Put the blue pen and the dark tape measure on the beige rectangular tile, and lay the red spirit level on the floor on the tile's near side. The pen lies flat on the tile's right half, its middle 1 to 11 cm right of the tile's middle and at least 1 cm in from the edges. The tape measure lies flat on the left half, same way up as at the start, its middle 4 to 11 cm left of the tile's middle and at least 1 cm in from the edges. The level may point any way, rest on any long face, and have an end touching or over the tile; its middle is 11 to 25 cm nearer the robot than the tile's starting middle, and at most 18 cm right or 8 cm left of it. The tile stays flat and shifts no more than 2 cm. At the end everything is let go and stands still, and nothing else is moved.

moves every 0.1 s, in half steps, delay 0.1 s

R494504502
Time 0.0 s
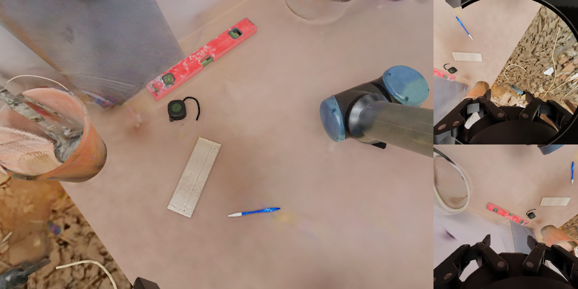C569 R533615399455587520461500408088 L464616229455588516464498407088

R478516509496494495500
R453538518493488490500
R425562523490482487500
R398588520490480482500
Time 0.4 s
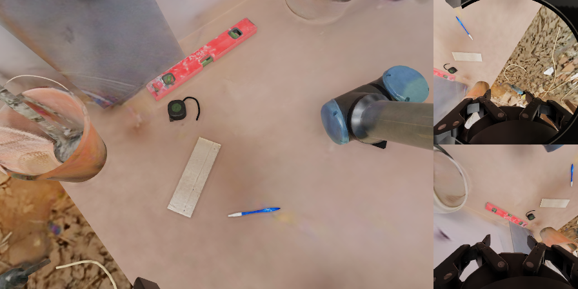C569 R528619401457589515465499406088 L464616229455588516464498407088

R373614508489474479500
R354642488489470474500
R343668463493468473500
R341690433496468469500
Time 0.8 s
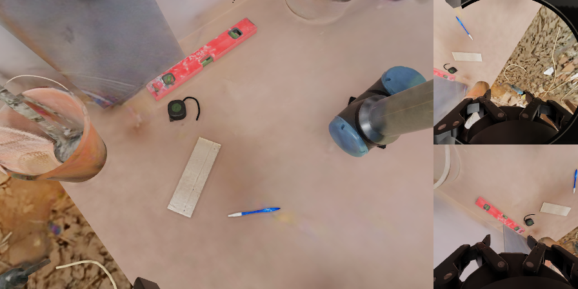C569 R504641402469595503481496402088 L464616229455588516464498407088

R348704404498468470500
R367710381501468471500
R392708368504470474500
R419692367505472476500
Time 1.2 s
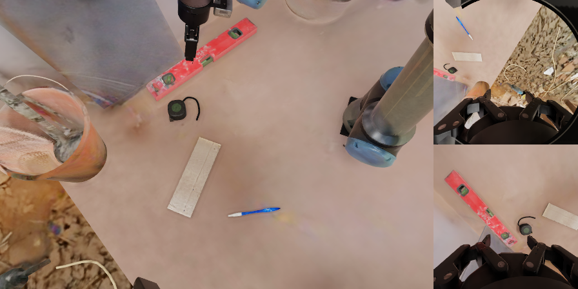C569 R477679384487599497501497400088 L464616229455588516464498407088

R445666380505476481500
R466628404504482485500
R483580440505490491500
R493534475
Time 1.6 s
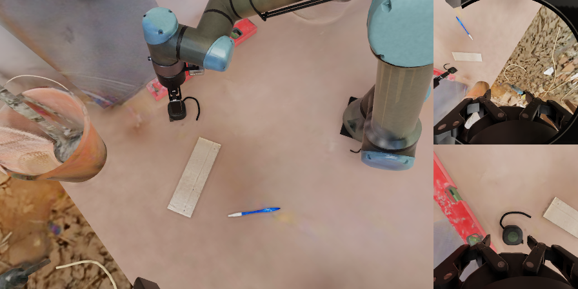C569 R468707363499600499515499401088 L464616229455588516464498407088

R498508494
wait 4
R500502500
R500504500
R500504500498498501500
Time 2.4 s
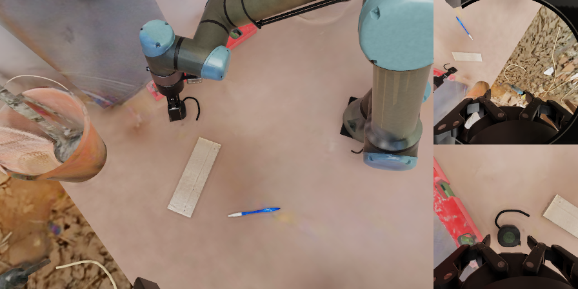C569 R467710361500600500516500401088 L464616229455588516464498407088

R502506499
R502506499
R503506501
R503506501
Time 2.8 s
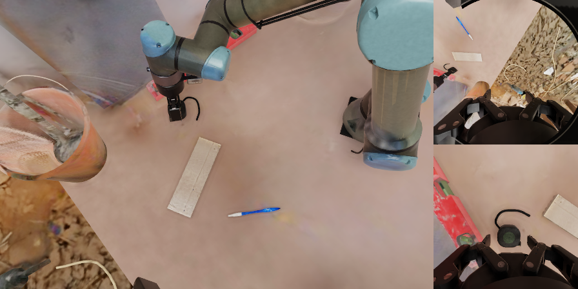C569 R467711361500600500517500401088 L464616229455588516464498407088

R503508501
R503508501500498500500
R503508501
R503506501
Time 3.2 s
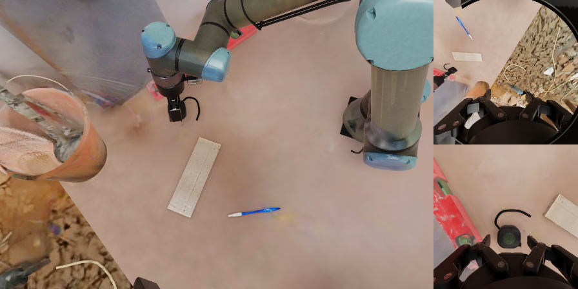C569 R467712361499600500517500402088 L464616229455588516464498407088

R503506501
R503506501
R503508501
R503508501500498500500
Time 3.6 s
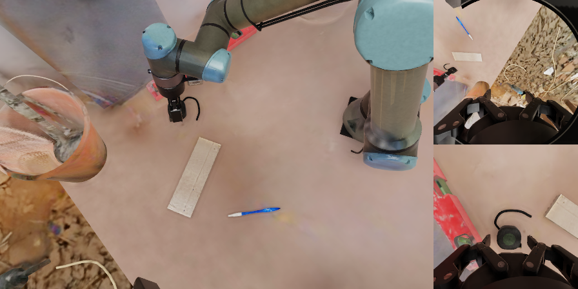C569 R467713361499600500518500402088 L464616229455588516464498407088

R503508501
R503506501
R501506502
R501506502
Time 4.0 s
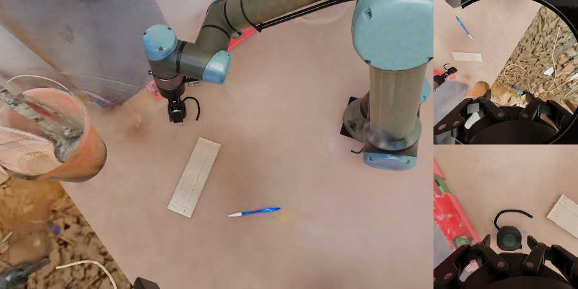C569 R467714361499600500519500402088 L464616229455588516464498407088

R503506501499498498500
R503506501
R503506501
R501506502
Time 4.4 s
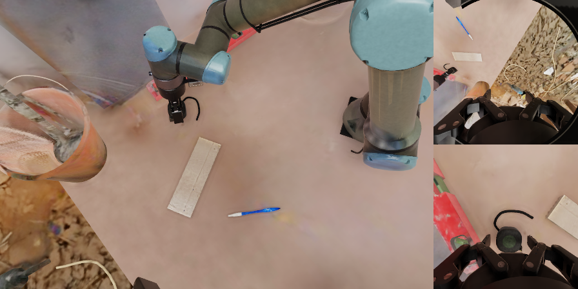C569 R468715361500600500520500402088 L464616229455588516464498407088

R501506502
R501506502
R503508501500498500500
R503506501
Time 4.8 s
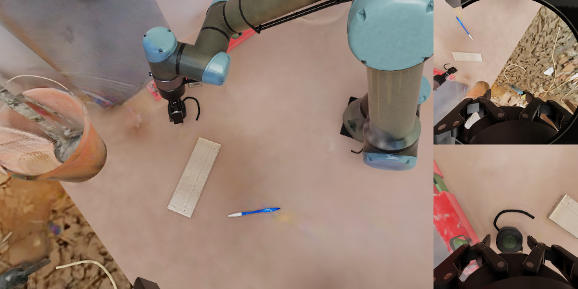C569 R467716361500600500520500402088 L464616229455588516464498407088

R503504501
hold
hold
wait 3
R500500500500500500460
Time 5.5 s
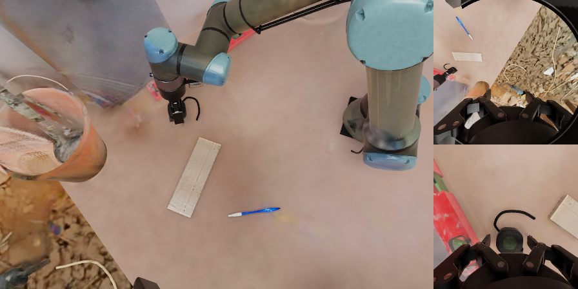C569 R468716361500600500521500402088 L464616229455588516464498407088

R500500500500500500460
R500500500500500500460
R500500500500500500460
R500500500500500500460
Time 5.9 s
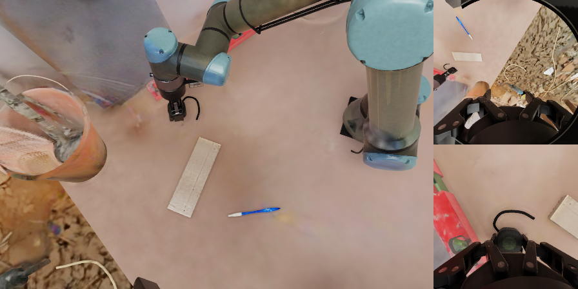C569 R468716361500600500521500402061 L464616229455588516464498407088

R500500500500500500460
R500500500500500500460
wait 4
R500488500
R500474500
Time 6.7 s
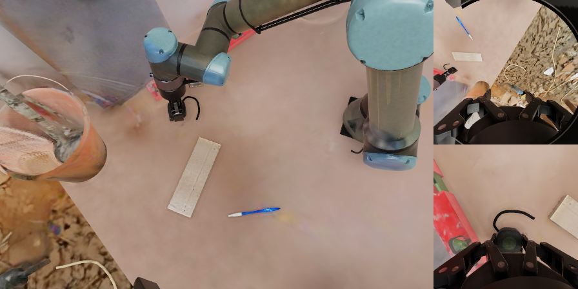C569 R468716361500600500521500402061 L464616229455588516464498407087

R499450494
R497434488
R498424470
R500424459
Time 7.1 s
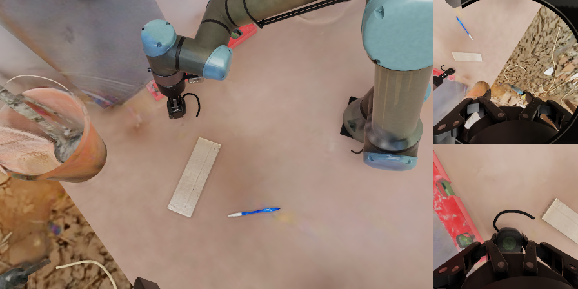C569 R468708360500600500520499402061 L464616229455588516464498407087

R499450468
R499476487
R497496499
R497496499
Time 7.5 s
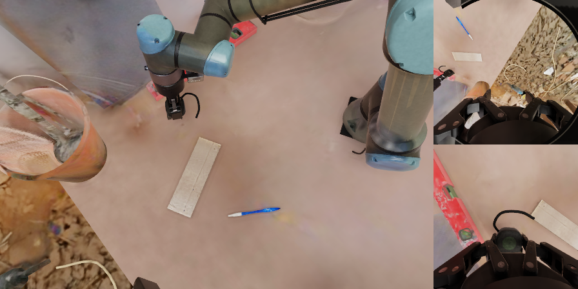C569 R469701355500600500520500402061 L464616229455588516464498407087

R497496499
R497496499
R497496499
R498496501
R498498501
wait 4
R496506471
R489516398
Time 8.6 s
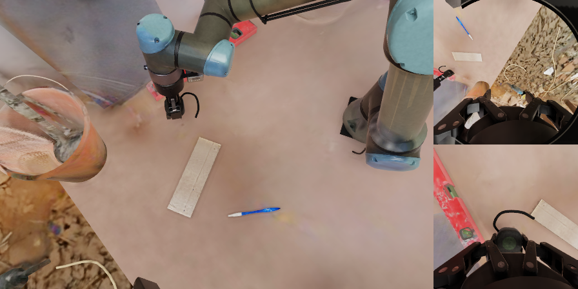C569 R468700355500600500520500402061 L464616229455588516464498407087

R486530304
R500540235
R524544214
R542540245
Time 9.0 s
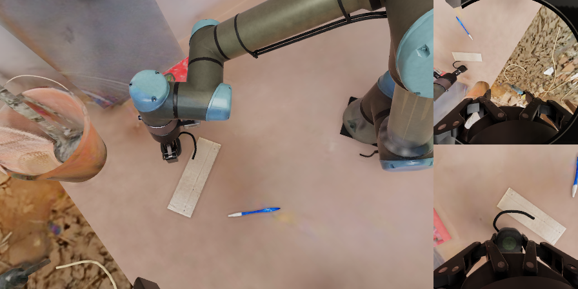C569 R467705319500600500521500402061 L464616229455588516464498407087

R539528327
R521514422
R505504481
hold
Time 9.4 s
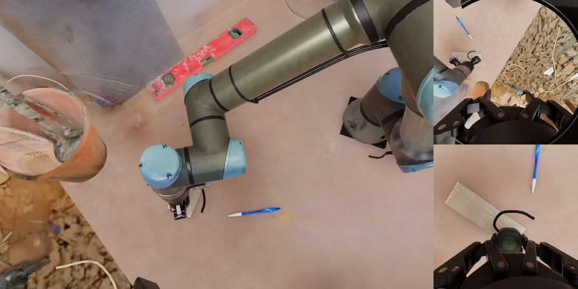C569 R473710290500600500521500402061 L464616229455588516464498407087

hold
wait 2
R503510501
R504520500
R504522500
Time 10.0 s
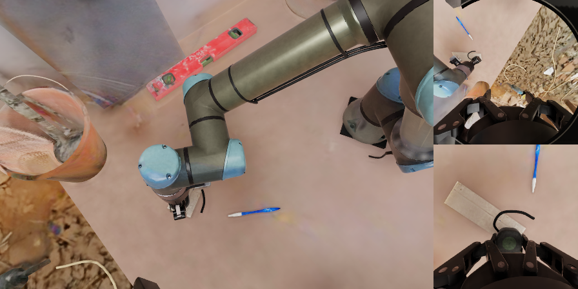C569 R473711290500600500521500402061 L464616229455588516464498407087

R503518501
R501510502
R503508501
R503504501502500499527
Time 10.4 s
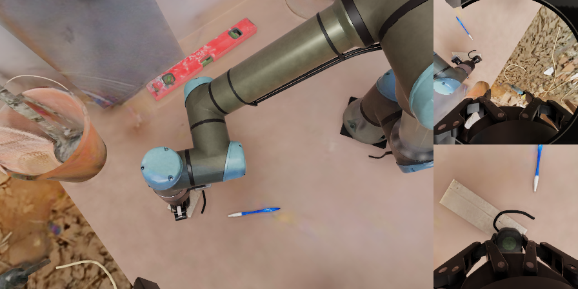C569 R473713290500600500521500402061 L464616229455588516464498407087

R502504499502500499527
R500502500501500497527
R500500500499500498519
R500486500500500500507
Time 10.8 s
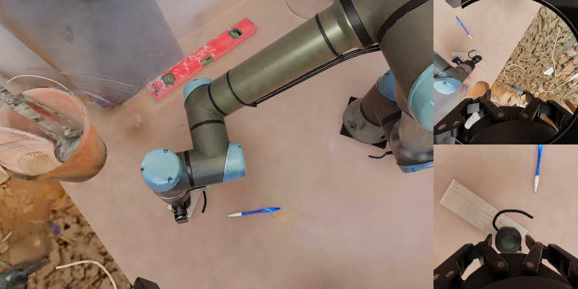C569 R473714290500600501521500402084 L464616229455588516464498407087

R500476500
R500458500
R502450499
R507442497
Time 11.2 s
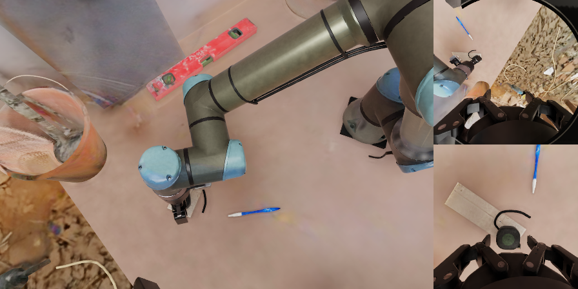C569 R473709290500600501520501402087 L464616229455588516464498407087

R514444496500502500500
R524444494
R530444494500504500500
R524464494
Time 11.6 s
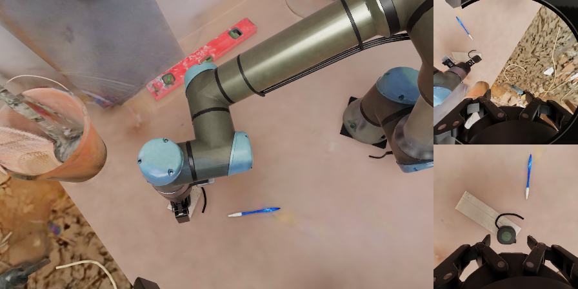C569 R476699290500600501519501402087 L464616229455588516464498407087

R512486497
hold
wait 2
R517506493
R560522479500502500500
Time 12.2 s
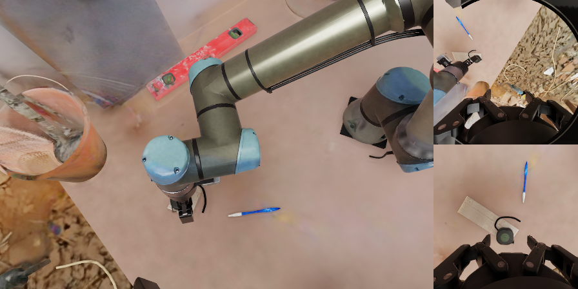C569 R478696289500600501518501402087 L464616229455588516464498407087

R618540465498504501500
R661554460498506501500
R677558466498506501500
R659550476500506500500
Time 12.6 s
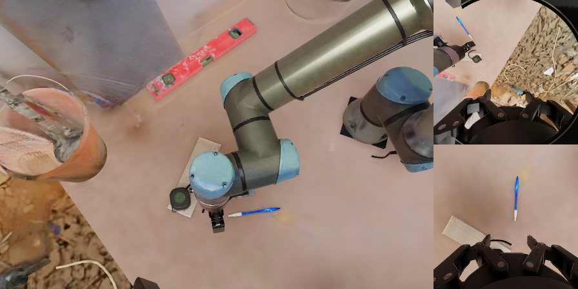C569 R500704283500600500516500401087 L464616229455588516464498407087

R610534488
R550514494
R511504500
hold
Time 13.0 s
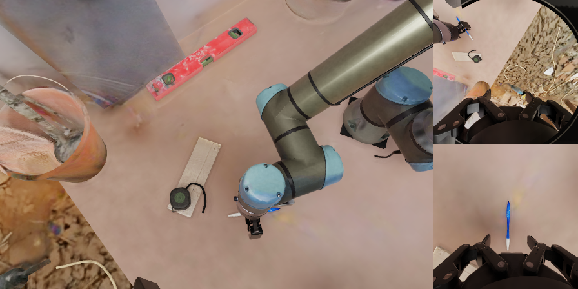C569 R519710281500600500514500401087 L464616229455588516464498407087

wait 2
R512516502
R535546507
R545558509
R530538505
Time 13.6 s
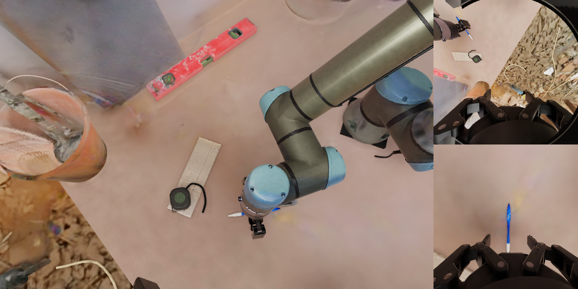C569 R522714282500600500514500401087 L464616229455588516464498407087

R509512501
hold
hold
hold
R500500500500500500460
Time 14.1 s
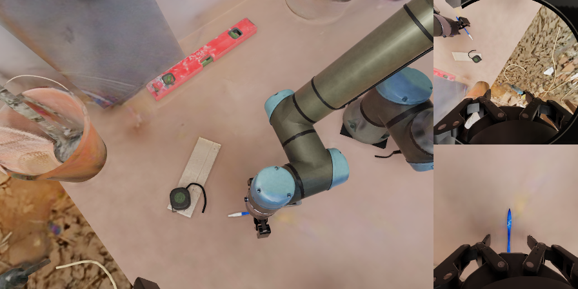C569 R524717282500600500514500401087 L464616229455588516464498407087

R500500500500500500460
R500500500500500500460
R500500500500500500460
R500500500500500500460
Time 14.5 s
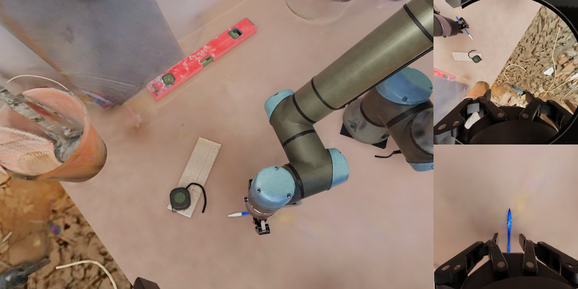C569 R524717282500600500514500401049 L464616229455588516464498407087

R500500500500500500460
R500500500500500500472
R500500500500500500487
R500500500500500500491
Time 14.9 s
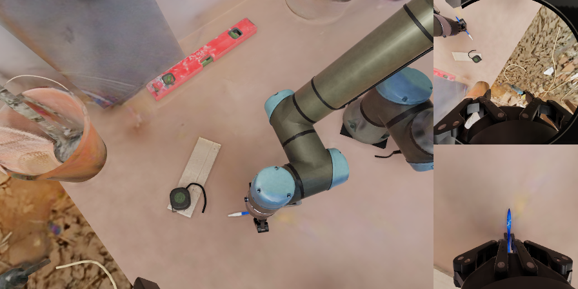C569 R524717282500600500514500401009 L464616229455588516464498407087

R500500500500500500491
R500500500500500500491
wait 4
R500488500
R500476500
R495450504501496502491
R489436509501492502491
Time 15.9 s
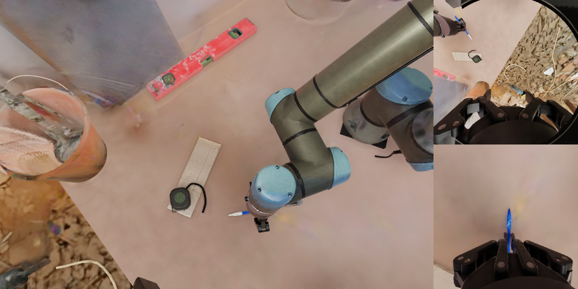C569 R525715282500600500514500401009 L464616229455588516464498407087

R476426521500480500491
R469428530500470500491
R477454523498478501491
R491480508498490501491
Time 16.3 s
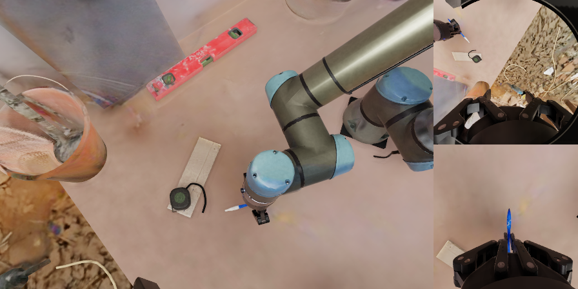C569 R521703286500600500527500404009 L464616229455588516464498407087

hold
hold
hold
hold
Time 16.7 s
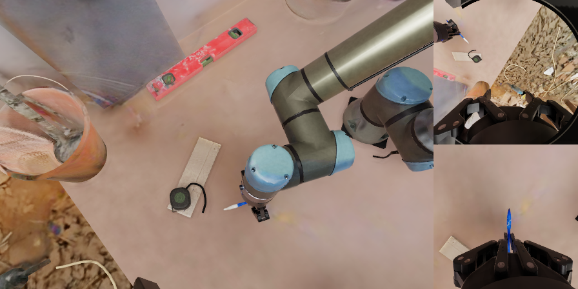C569 R520701287500600500529500404009 L464616229455588516464498407087

R494498502
R485498511500494500491
R470500521500486500491
R456500534500476500491
R443500546500472500491
R435500556500466500491
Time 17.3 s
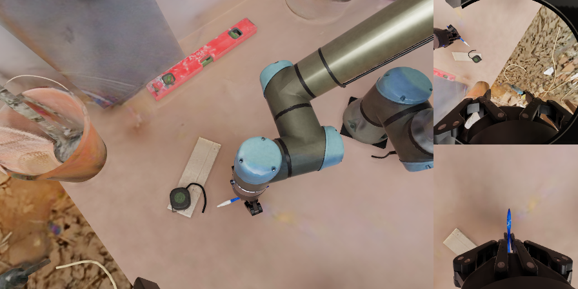C569 R514701291500600500539500408009 L464616229455588516464498407087

R431502562500464500491
R429502569500460500491
R431502573500462500491
R434504576500462500491
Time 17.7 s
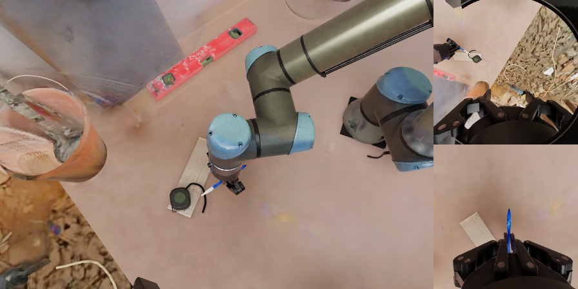C569 R502701303500600500559500419009 L464616229455588516464498407087

R440504573500464500491
R447504570500468500491
R458502559500472500491
R469502546500480500491
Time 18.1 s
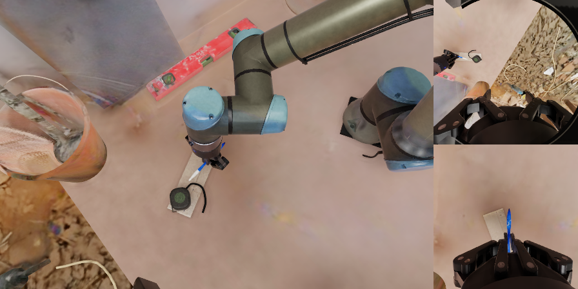C569 R491702316500600500575500434009 L464616229455588516464498407087

R481502528500486500491
R492502512
hold
hold
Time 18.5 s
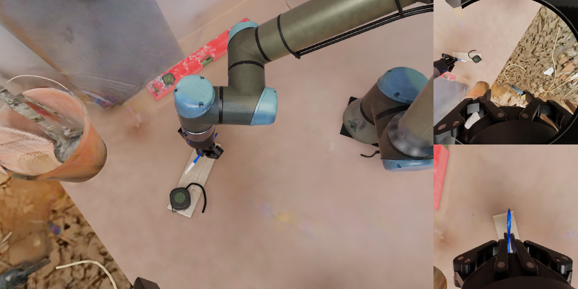C569 R488702321500600500581500441009 L464616229455588516464498407087

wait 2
R498508501
R500518500
R500524500
R503526501
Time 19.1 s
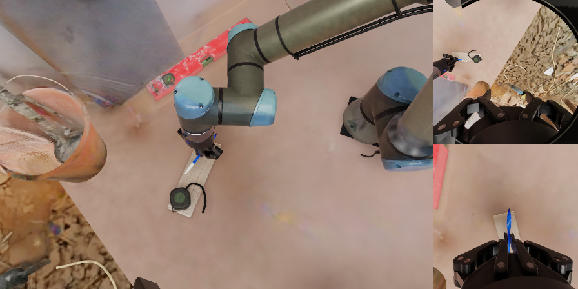C569 R487704321500600500581500441009 L464616229455588516464498407087

R501524502
R503526501
R502524499
R502526499
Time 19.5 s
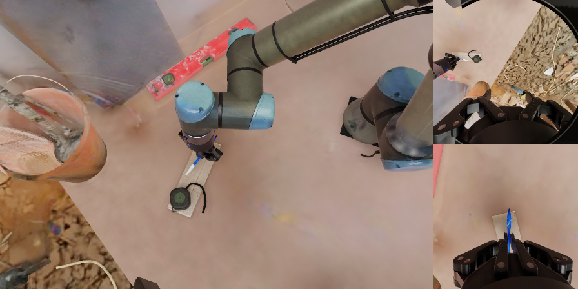C569 R487708321500600500581500441009 L464616229455588516464498407087

R502524499
R502526499
R502520499
R502518499
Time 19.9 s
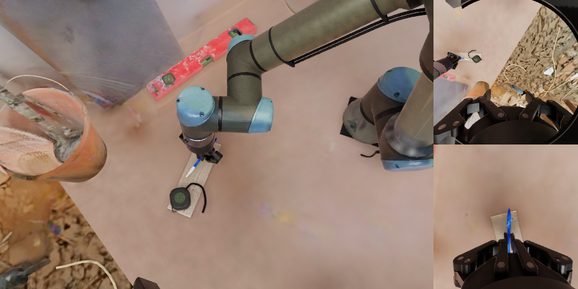C569 R487713321500600500581500441009 L464616229455588516464498407087

R502510499
R502508499
R502504499500502500540
R502502499500502500540
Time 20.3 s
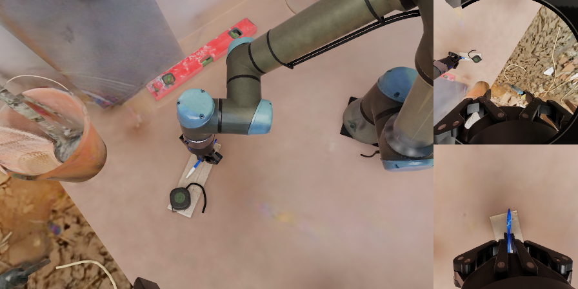C569 R487714321500600500580500441009 L464616229455588516464498407087

R502500499500500500540
R502500499501500497540
R502488499500500500540
R500474500500500500540
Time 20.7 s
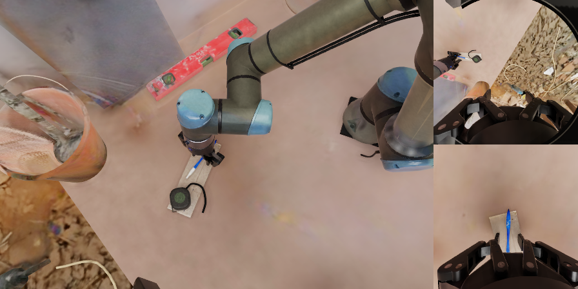C569 R488714321500600500580500440053 L464616229455588516464498407087

R499448509500502500528
R501430517500504500515
R500418535501508502500
R501418548501508502500
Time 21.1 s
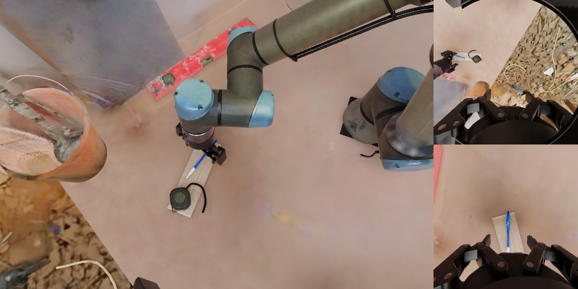C569 R488705323500600500579500439087 L464616229455588516464498407087

R498448536500506500500
R498476516
hold
hold
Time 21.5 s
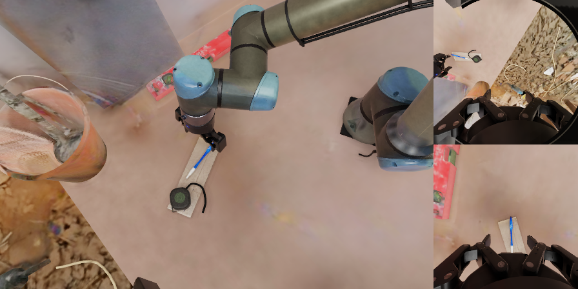C569 R488697328500600500577500437087 L464616229455588516464498407087

hold
R495502519
R481512569500506500500
R470526639500510500500
R467538703500514500500
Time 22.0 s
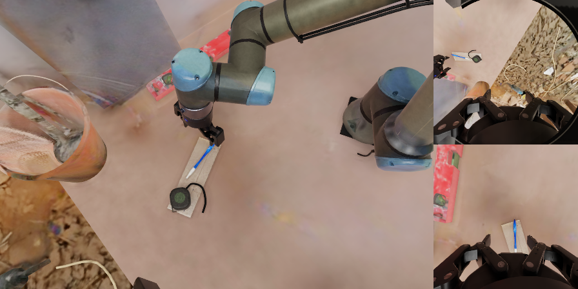C569 R486698336500600500576500435087 L464616229455588516464498407087

R480544748500516500500
R502548771500518500500
R529550768500518500500
R548546740500516500500
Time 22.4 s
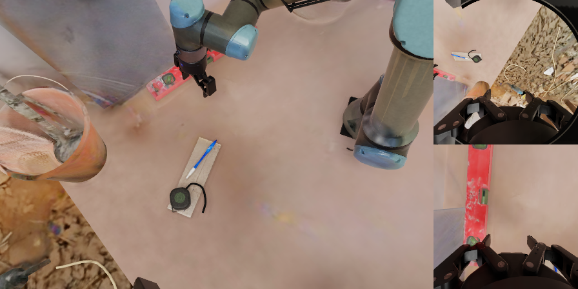C569 R484706381500600500569500428087 L464616229455588516464498407087

R553538691500512500500
R539524622500508500500
R518512553
R503502512
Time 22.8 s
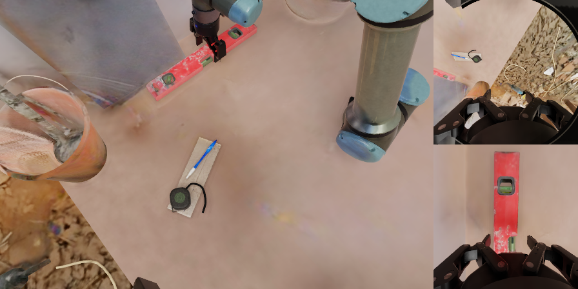C569 R492712413500600500563500423087 L464616229455588516464498407087

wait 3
R500502500
R500504500
R500506500
R500508500
R500508500
